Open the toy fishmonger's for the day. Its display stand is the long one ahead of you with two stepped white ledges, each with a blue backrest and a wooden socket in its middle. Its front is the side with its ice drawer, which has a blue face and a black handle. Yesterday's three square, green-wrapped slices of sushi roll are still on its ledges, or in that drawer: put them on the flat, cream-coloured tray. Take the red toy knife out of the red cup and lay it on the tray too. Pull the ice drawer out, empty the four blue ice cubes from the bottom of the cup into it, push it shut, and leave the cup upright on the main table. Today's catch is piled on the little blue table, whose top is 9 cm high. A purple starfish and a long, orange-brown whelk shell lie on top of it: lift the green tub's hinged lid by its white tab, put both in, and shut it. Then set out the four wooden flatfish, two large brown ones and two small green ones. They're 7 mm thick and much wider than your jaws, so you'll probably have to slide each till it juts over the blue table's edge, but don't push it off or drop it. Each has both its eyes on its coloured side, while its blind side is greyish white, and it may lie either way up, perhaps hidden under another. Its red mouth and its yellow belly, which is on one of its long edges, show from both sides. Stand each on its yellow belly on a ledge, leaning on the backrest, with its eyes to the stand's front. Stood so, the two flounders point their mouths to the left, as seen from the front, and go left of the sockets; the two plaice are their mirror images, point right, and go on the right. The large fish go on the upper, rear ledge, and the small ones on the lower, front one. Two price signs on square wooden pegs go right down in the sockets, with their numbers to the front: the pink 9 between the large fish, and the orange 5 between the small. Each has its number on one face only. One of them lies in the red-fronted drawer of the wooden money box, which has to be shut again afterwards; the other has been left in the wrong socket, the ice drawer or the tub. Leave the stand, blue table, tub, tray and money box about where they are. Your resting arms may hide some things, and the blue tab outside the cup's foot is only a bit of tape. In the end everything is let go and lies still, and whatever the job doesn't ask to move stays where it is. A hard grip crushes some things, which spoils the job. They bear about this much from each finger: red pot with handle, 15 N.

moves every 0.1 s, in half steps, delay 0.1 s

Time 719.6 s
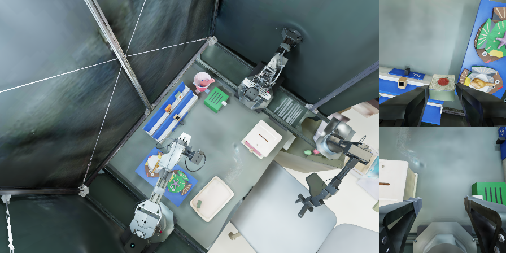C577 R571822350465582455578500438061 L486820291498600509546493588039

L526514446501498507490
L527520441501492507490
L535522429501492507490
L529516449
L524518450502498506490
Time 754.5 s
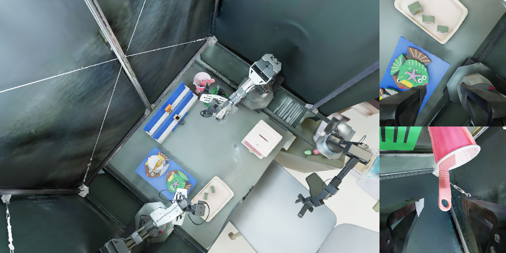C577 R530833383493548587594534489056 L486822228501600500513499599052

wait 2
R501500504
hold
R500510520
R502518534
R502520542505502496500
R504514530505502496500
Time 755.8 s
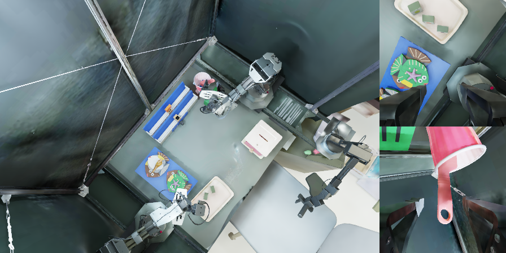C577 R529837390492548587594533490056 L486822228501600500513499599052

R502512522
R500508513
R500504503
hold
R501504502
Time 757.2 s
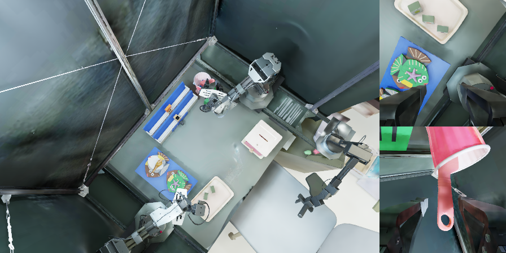C577 R529838392493548588594533490033 L486822228501600500513499599052

R500502503502502499484
R500502500502500499487
R498502501502500499487
R498502501500502500487
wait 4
R508472494
R516442485
R524422481
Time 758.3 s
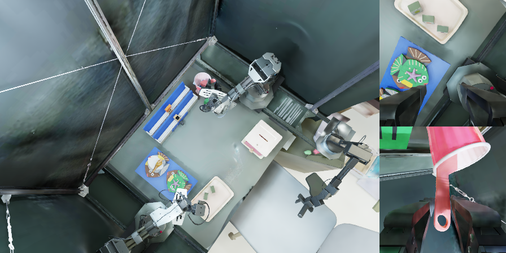C577 R530836392494548588594533488022 L486822228501600500513499599052

R524416479
R525418480
R525416480
R527416479
R526416482
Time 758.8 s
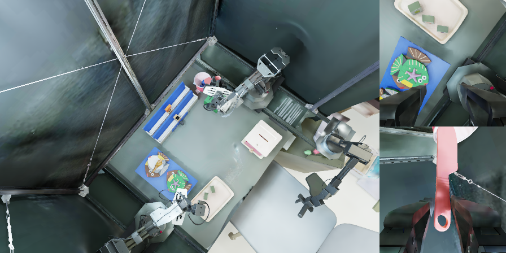C577 R535819388495547588594533488022 L486822228501600500513499599052

R524412476497496502490
R521408471495496504490
R514430450488498504490
R508456430482500506490
R504474418478500505490
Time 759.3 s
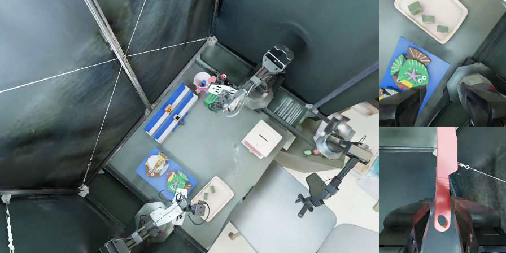C577 R539802381493551585593534487022 L486822228501600500513499599052

R502486438484500502490
R505496438482500504490
R504502428478502507490
R505504412473500508490
R505504435481500505490
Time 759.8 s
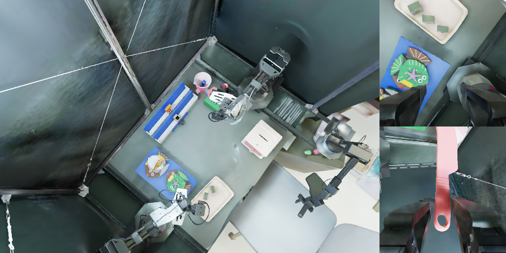C577 R540800366493564577591536479022 L486822228501600500513499599052

R506508437481500505490
R506512427477502506490
R505514412473500508490
R505512432479498506490
R506514434479498506490
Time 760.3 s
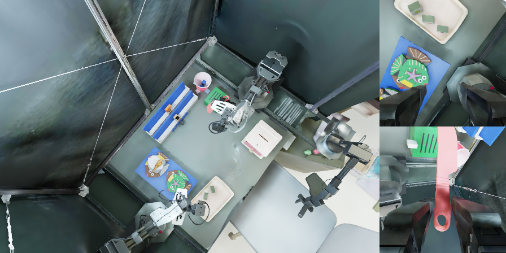C577 R541803351491575566588536471022 L486822228501600500513499599052

R505518425475500507490
R506520414473500508490
R506512434479498506490
R506514434479498506490
R507518425477500506490
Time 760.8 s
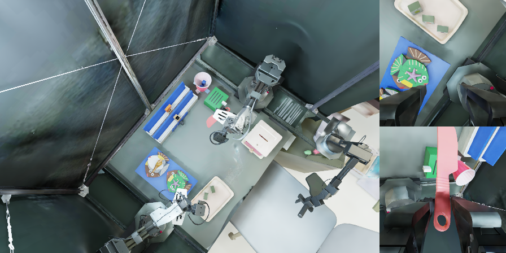C577 R541806337488583555586536464022 L486822228501600500513499599052

R507522415473500508490
R508514435479498506490
R508514435479498506490
R507518425475500507490
R508522413472498509490
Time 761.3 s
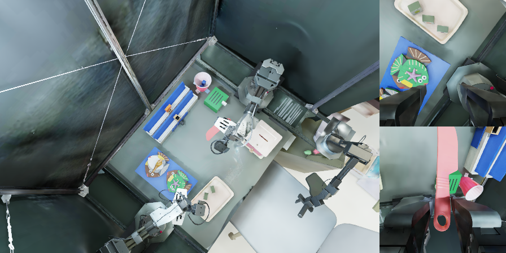C577 R542811322485590541583534456022 L486822228501600500513499599052

R508514435479498506490
R509516434479498506490
R509520427475500507490
R508522413471500508490
R509512434478498507490
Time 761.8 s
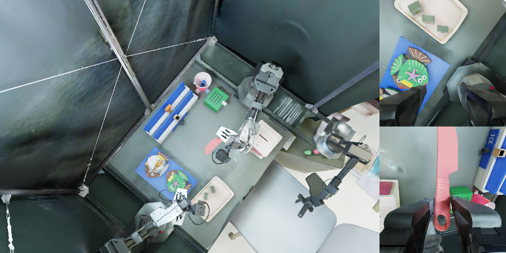C577 R543817308481595526580530449022 L486822228501600500513499599052

R509514434478498507490
R509518427475500507490
R509522414471500508490
R508514435479498506490
R509514434478498507490
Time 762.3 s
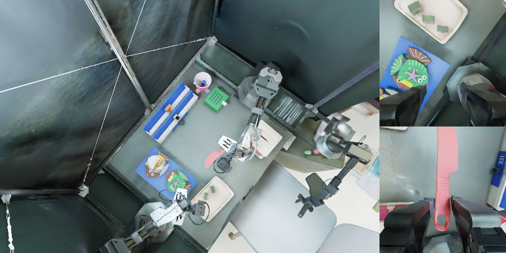C577 R543823294477596512578526443022 L486822228501600500513499599052

R510518426475500507490
R513522413471500508490
R514514433479498506490
R510512436478498507490
R507518428476498509490
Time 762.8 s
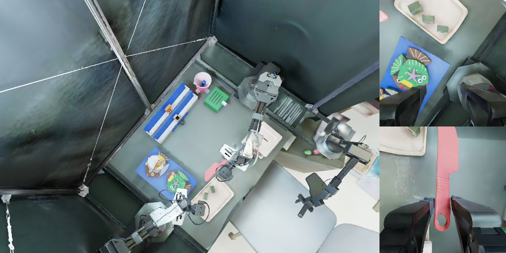C577 R544829280472596498576521438022 L486822228501600500513499599052

R507524418473500511490
R510514439481498508490
R514516440479498506490
R511520433478498507490
R512526422473498508490
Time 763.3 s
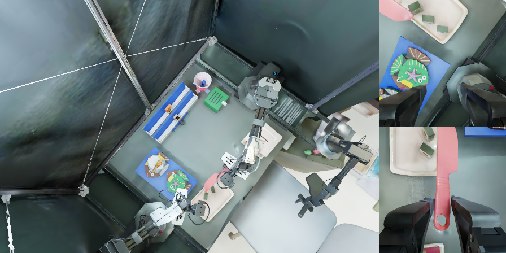C577 R544835267467593485573515433022 L486822228501600500513499599052

R514518440479498506490
R513516442479498506490
R512524434478498507490
R513530423475498510490
R514518443482498506490
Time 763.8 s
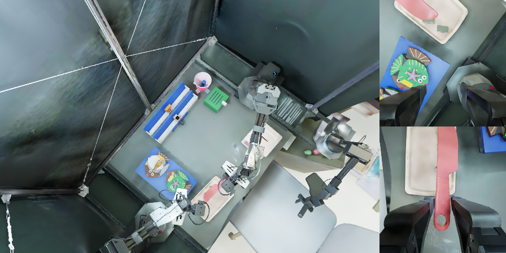C577 R544843254462588472571508430022 L486822228501600500513499599052

R515520445482496506490
R512526437479498506490
R513532426475498507490
R515516442481496508490
R517520451482494506490
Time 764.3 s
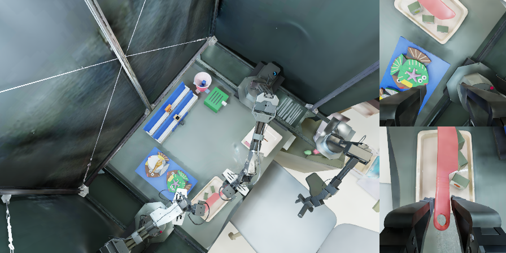C577 R545854243459583463569503428022 L486822228501600500513499599052

R514530453484496505490
R513542459485496504490
R512532467490496503490
R514522479492496503490
R515522490497496502490
